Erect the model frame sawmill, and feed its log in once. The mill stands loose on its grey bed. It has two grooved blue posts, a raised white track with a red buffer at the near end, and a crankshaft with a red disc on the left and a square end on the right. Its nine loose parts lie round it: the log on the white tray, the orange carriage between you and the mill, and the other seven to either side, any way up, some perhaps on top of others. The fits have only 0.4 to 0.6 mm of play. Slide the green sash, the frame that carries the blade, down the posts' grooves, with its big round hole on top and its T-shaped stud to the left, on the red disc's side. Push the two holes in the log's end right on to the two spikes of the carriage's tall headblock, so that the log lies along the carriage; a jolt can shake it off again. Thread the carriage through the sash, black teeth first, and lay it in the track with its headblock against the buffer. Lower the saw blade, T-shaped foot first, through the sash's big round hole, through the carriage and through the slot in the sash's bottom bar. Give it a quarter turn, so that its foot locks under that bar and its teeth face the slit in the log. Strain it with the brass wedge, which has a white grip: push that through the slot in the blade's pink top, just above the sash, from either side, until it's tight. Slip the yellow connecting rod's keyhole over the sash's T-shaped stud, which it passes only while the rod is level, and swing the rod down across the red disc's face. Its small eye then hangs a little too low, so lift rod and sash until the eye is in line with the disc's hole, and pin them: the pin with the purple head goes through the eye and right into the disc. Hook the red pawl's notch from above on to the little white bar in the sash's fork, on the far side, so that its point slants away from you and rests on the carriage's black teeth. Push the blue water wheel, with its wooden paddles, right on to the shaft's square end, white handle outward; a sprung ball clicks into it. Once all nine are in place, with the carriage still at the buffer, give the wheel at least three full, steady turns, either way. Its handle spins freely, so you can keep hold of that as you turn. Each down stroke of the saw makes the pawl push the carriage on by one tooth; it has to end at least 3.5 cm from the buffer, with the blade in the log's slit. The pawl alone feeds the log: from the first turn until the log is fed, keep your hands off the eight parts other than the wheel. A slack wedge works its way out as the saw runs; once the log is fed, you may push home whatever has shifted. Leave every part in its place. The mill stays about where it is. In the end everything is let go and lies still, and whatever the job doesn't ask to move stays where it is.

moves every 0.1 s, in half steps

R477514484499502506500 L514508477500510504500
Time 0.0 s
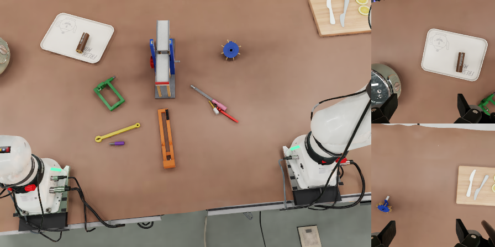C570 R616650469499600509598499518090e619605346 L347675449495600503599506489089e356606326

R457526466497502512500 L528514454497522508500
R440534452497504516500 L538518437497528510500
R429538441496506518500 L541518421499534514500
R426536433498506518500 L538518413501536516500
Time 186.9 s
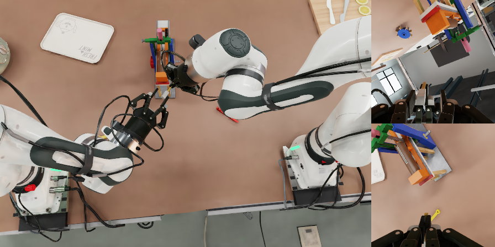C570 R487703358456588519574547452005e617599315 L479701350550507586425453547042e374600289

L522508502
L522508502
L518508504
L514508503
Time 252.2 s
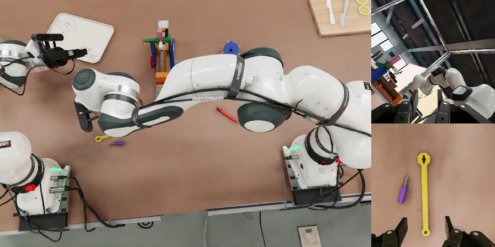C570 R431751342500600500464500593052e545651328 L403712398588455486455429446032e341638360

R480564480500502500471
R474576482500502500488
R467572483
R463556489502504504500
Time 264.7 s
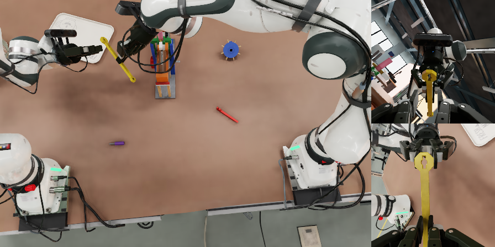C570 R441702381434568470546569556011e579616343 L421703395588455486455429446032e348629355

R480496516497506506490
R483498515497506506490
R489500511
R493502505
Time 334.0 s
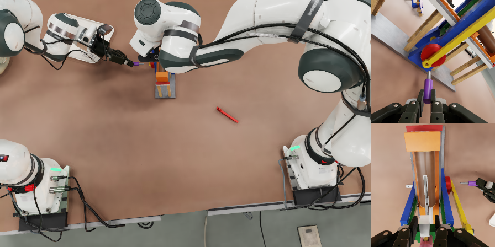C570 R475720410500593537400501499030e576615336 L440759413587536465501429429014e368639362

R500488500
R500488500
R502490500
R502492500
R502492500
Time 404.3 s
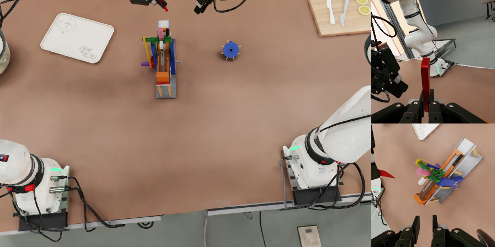C570 R510680414452583471559555559023e607602335 L482670411573535441432532434009e373623349

R521550540458498524500 L503566558543514534492
R518550544459498528500 L503566558543514532492
R516548542461498533500 L501568558543514532492
R514544541463500537500 L501568558545514532492
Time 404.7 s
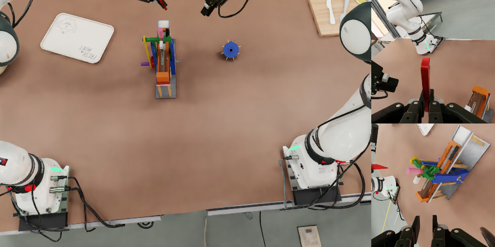C570 R516690420442569457553572544023e602607345 L482678417562557446422533447009e378627351

R512540541464500539500 L501568556545514532492
R511534537466500541500 L499568556547516530492
R507526535470500544500 L499568554547518530492
R500510526481500534500 L497568554547518530492
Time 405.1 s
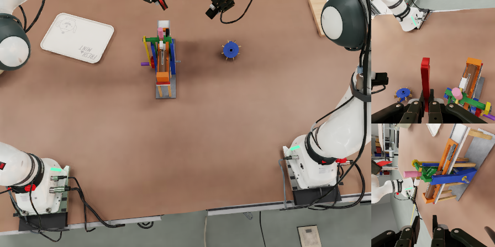C570 R520698425431551448542586528023e599613356 L481686423548576457414531460009e384629351

R493496515490498525500 L495568554547518530492
R485482507498496518500 L495568554547518530492
R480470500501494514500 L493566552547518530492
R480468498501496512500 L492566549547518530492
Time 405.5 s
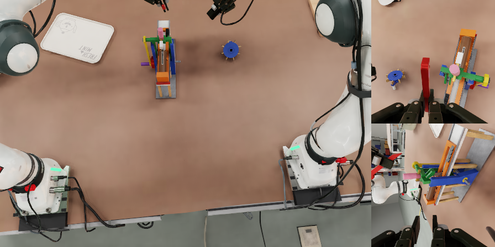C570 R520700427429546447538589525023e598616360 L481694429533590472407525473008e389630349

R482470496501496512500 L490566545547518532492
R488480497501496510500 L488568541547520532492
R494490497501498508500 L485568535547520532492
L481566528545520532492
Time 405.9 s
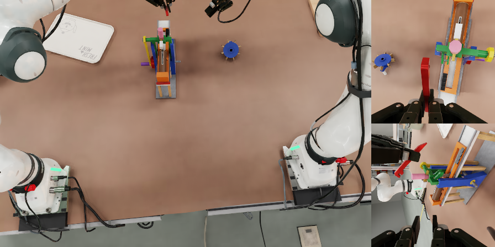C570 R518697426427543446534590526023e598616360 L482703436518598492403517485008e394630346

L478562524545520534492
L473556516543518534492
R502504500 L473546510542516530492
L474532502530510523492
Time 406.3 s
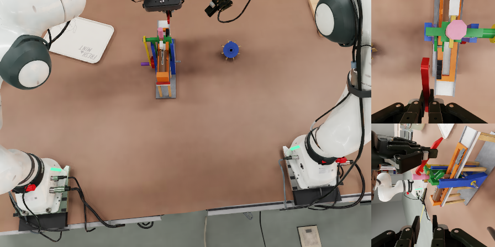C570 R518697426427542446533591527023e598616361 L482712439505599511400505496008e398629342

L472526498519506516492
L472520498511502511492
L472518503507500507492
L476514504507500507492
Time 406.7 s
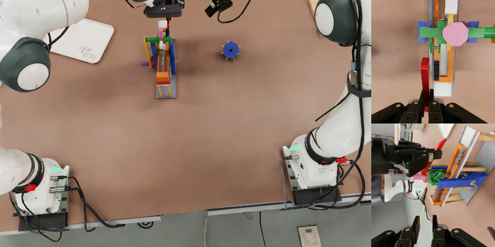C570 R518697426427542446533591526023e598617361 L481716438502599515400502498008e399628341

L478514502507500507492
L482516500505500507492
L482518500505500507492
L484520501506500505492
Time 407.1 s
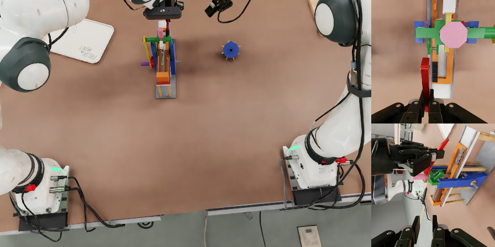C570 R518697426427542446533591526023e598617361 L481717438502599515400502498008e399628341

L484516503506500505492
L484512503506500505492
L484506503506500505492
L486504505506500505492
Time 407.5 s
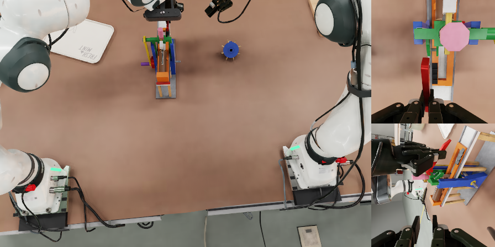C570 R518697426427542446533591526023e598617361 L481719438502599515400502498008e399628341

L486502505506500505492
L484502503505500507492
L486502501506500505492
L490500499
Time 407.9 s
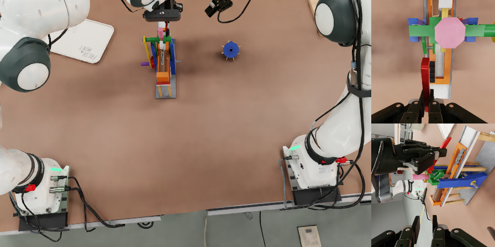C570 R518697426427542446533591526023e598617361 L479720439500599517400501498008e398628340

L494498495
L496496496
L498496498
hold
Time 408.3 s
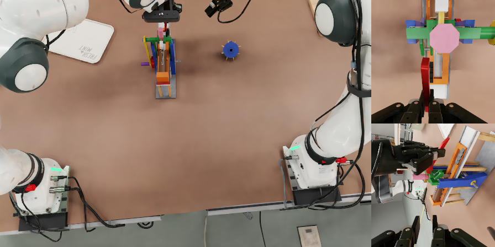C570 R518697426427542446533591526023e598617361 L479719438500598518400500498008e398626339

hold
L502504502
L502504502
L504504502
L504502502
L504502502
L504502502
L504502502
L504502502
L504502502
L504502502
L504502502
L502502502
hold
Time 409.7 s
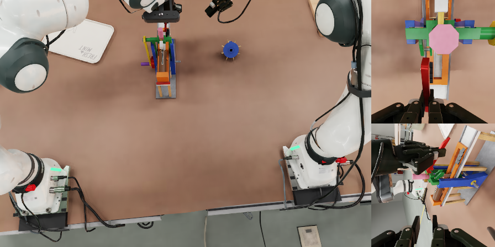C570 R518697426427542446533591526023e598616361 L479719438500598518400500498008e398626339

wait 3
L502506500498500500492
L502514498496500500492
L502522496494498499492
L502526496492498497492
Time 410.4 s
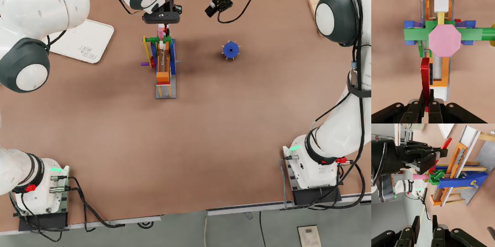C570 R518697426427542446533591526023e598616361 L478721438499599517400499498008e398627340

L502524496492500497492
L502518496492500497492
L504510496494500495492
L505504494494500495492
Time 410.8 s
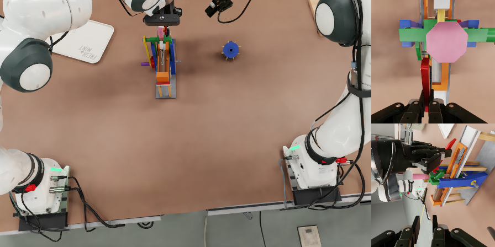C570 R518697426427542446533591526023e598616361 L478724438498599516400499498008e399628341

L505502494494500495492
L505502494494500495492
L505502494494500495492
L505502494494500495492
L505502492494500495492
L505504492494500495492
L505504494496500496492
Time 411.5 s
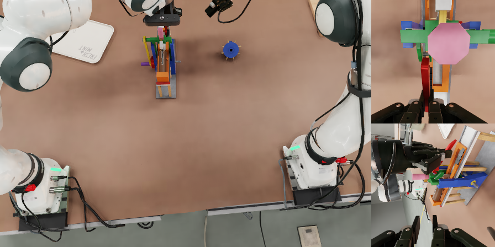C570 R518697426427542446533591526023e598616361 L478725438499599515400500497008e399629341

L502504496
L502504496
L503502494
L503504494
L503504494
L501506494
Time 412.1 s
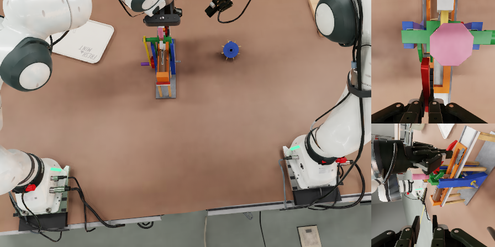C570 R518697426427542446533591526023e598616361 L479725437500599515400500497008e399629341

L501506494
L501508494
L499508492
L499508492
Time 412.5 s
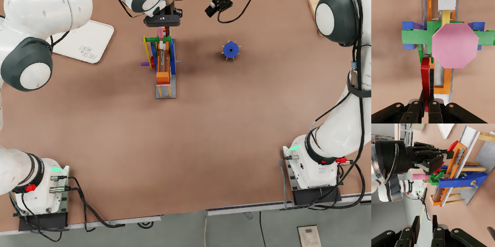C570 R518697426427542446533591526023e598616361 L479726437500599514400500497008e399629341

L499508492
L497510492
L497512490
L497512490
L497510490
L497510490
L497510490
L499508488
L499506488
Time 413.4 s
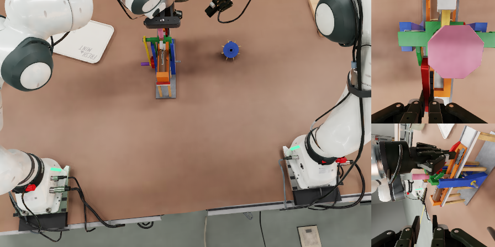C570 R518697426427542446533591526023e598616361 L479728437500599514400501497008e399629342

L499498492
L498494496
L498494496
L498494496
L498494496
L498494498
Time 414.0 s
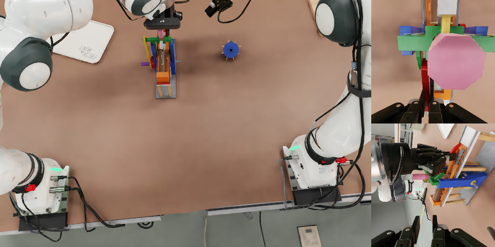C570 R518697426427542446533591526023e598616361 L479728436501599514400501497008e399629341

L498494500
L498494502
L498496502
hold
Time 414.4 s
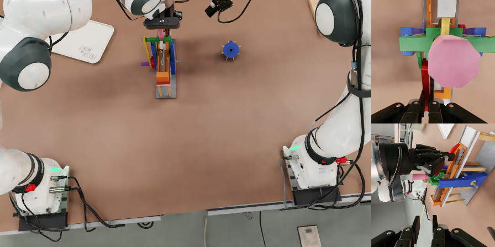C570 R518697426427542446533591526023e598616361 L479727436501599514400501497008e398628341

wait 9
L498502502
L498504502502500502492
L500504502
L500506500504502502492
L500506500
L500506502
L500504502
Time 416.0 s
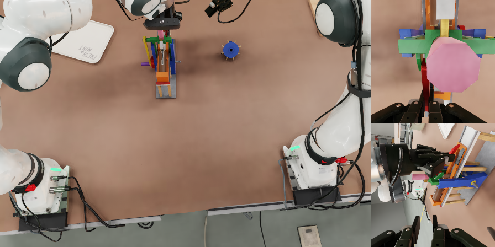C570 R518697426427542446533591526023e598616361 L479728435500599514400501498008e399628341

L500504504
L499504506
L499504506
L499502508
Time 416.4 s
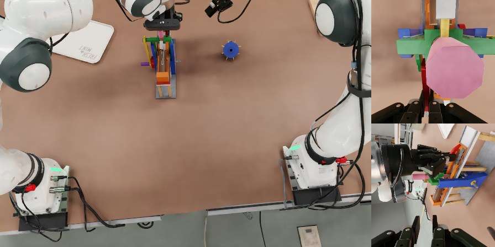C570 R518697426427542446533591526023e598616361 L479728436500599515400501499008e399628341

L499502510
L499502510
L499502512
L499502508
L499500506
L500500502
L500498500
L498498498
L499496494
L499496494
L499496494
L498496498
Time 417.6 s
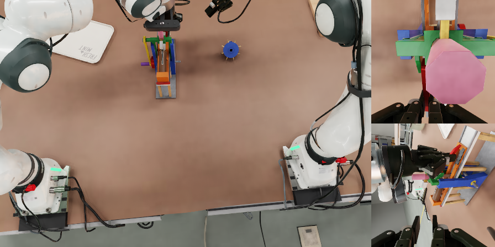C570 R518697426427542446533591526023e598616361 L479728435500599515400500499008e399628341

L498498500
L498500502
L498502504
L498504502
L498506502
L498508500
L498510500
L498508500
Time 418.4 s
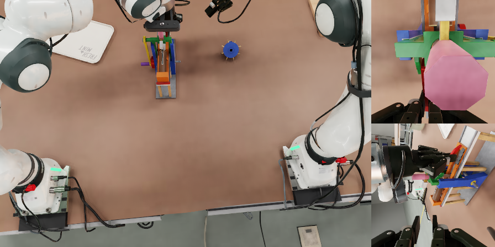C570 R518697426427542446533591526023e598616361 L479729435500599516400501499008e399628341

L498506500
L498506500
L498504502
L498504502
L498504502
L498504500
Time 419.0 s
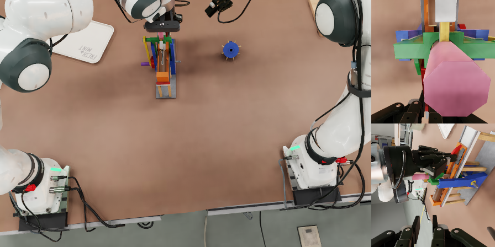C570 R518697426427542446533591526023e598616361 L479729435500599516400500499008e399628340

hold
hold
hold
L500504500496500500492
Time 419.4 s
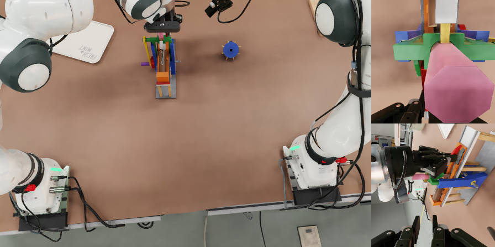C570 R518697426427542446533591526023e598616361 L479730435500599516400500499008e399628340

L502506498490500499492
L500510498486500499492
L502510496480500498492
L502512496478500498492
L503514494474502498492
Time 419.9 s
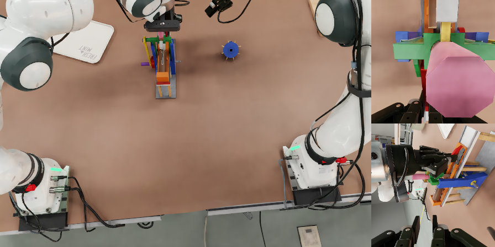C570 R518697426427542446533591526023e598616361 L478730435499599511400500497008e399629342

L504512496478504498492
L504510496482504498492
L504508498488504499492
L506506499490504497492
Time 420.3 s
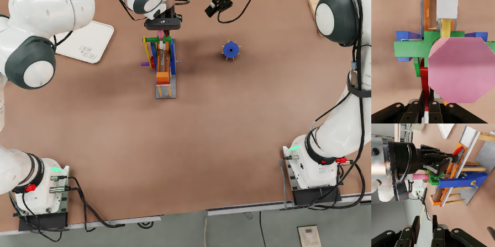C570 R518697426427542446533591526023e598616361 L478731434499600507400499497008e399632344

L506506501490504497492
L504506500490504497492
L504504500492504497492
L504504500494502497492
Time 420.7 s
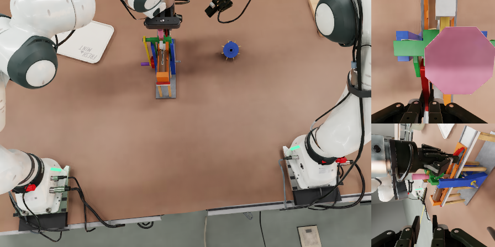C570 R518697426427542446533591526023e598616361 L479732434500600504400500498008e399633345

L504502502
hold
L502500502
L502498504
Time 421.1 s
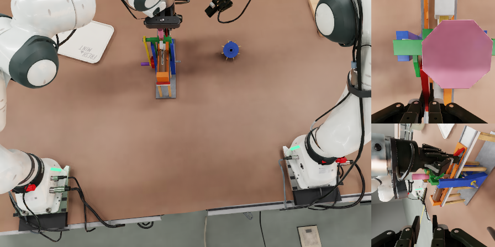C570 R518697426427542446533591526023e598616361 L479732434500600502400500499008e400634345

L502498504
L502498504502500498514
L502498504502500498511
L502498504502500498511
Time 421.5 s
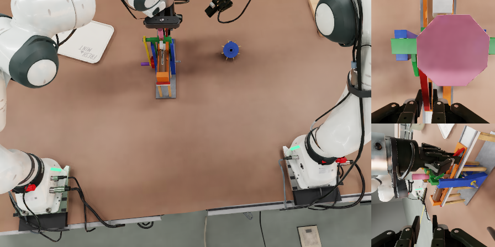C570 R518697426427542446533591526023e598616361 L478732434500600502400500498019e399634346

L504498502
L510494497
L511494493
L509494491
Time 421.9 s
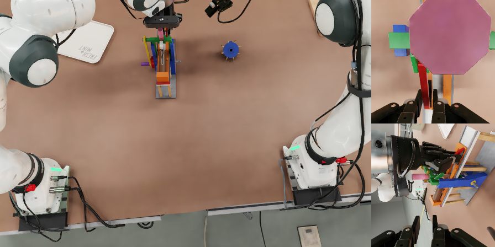C570 R518697426427542446533591526023e598616361 L479732435501600503400501499019e399634346

L505494492
L501496494
L498496496
L496496498
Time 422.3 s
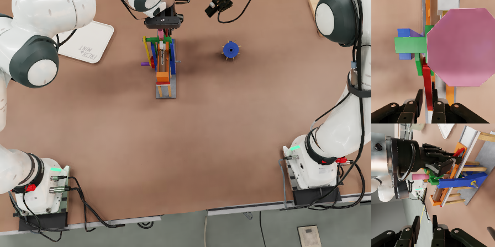C570 R518697426427542446533591526023e598616361 L480732434501600503400501499019e400634346

L494496497
R514488477497506488537 L494480497
R528478452496514480537 L494464497
R533470441496518476537 L494458495
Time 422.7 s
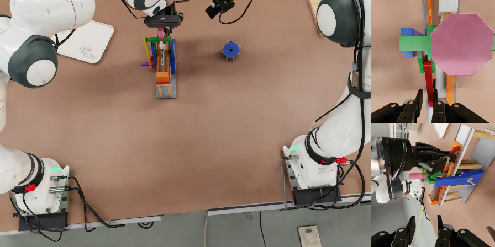C570 R520697425428546448539589524043e599614358 L480730435502600504400502499019e399633345

R545460424496520474524 L493450493501500506500
R558454413496522474510 L493444491503502508500
R566458410496524474500 L493442491507502511500
R580474417494524473500 L493434493515506513500
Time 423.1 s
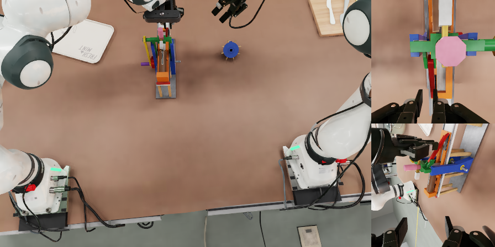C570 R527693417430555454553583518060e607606345 L481721434501600506400501501019e398630343

R589488426495526471500 L490428495520508518500
R586500439494524473500 L487430493520508518500
R581520467496524474500 L485432487522510520500
R575536491496522474500 L482434482526512520500
